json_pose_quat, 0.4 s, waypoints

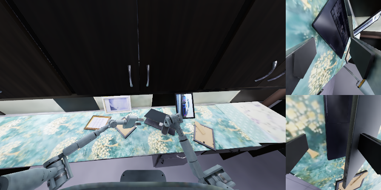R 515 -214 111, 33 -16 -93, 84 -41 36, 88. L 582 19 111, 32 -80 -50, 18 -47 86, 57. Base. Camera 119 0 858, 77 0 -64, 0 -100 0
{"right": {"position": [0.515, -0.214, 0.111], "rotation": [0.156, 0.833, 0.521, 0.100], "gripper": 0.088}, "left": {"position": [0.582, 0.019, 0.111], "rotation": [0.489, 0.852, 0.162, 0.098], "gripper": 0.057}, "base": [0.000, 0.000, 0.000]}

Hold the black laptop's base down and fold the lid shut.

{"right": {"position": [0.510, -0.214, 0.091], "rotation": [0.133, 0.838, 0.523, 0.081], "gripper": 0.087}, "left": {"position": [0.574, 0.029, 0.113], "rotation": [0.487, 0.852, 0.164, 0.098], "gripper": 0.088}}
